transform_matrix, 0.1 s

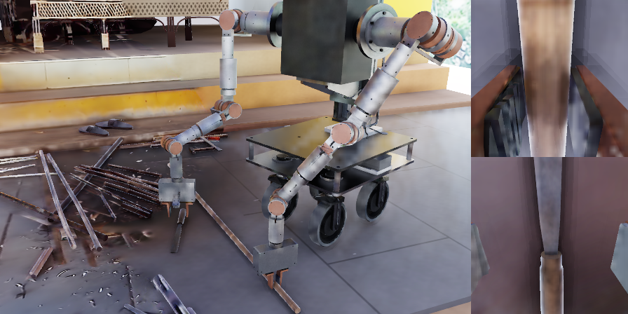R 520 -353 88, 0 0 -100, 73 -68 0, 64. L 493 175 19, 0 0 -100, -95 30 0, 21. Base. Camera 1450 1069 947, -62 -71 -34, -75 66 0
right matrix: 0.681 0.733 0.000 0.520 0.733 -0.681 0.002 -0.353 0.002 -0.001 -1.000 0.088; gripper: 0.064
left matrix: -0.297 -0.955 0.000 0.493 -0.955 0.297 0.003 0.175 -0.002 0.001 -1.000 0.019; gripper: 0.021
base: 0.000 0.000 0.000

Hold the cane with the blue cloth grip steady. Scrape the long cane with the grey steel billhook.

right gripper: 0.065
left matrix: -0.297 -0.955 0.001 0.493 -0.955 0.297 0.004 0.176 -0.004 0.000 -1.000 0.019; gripper: 0.000
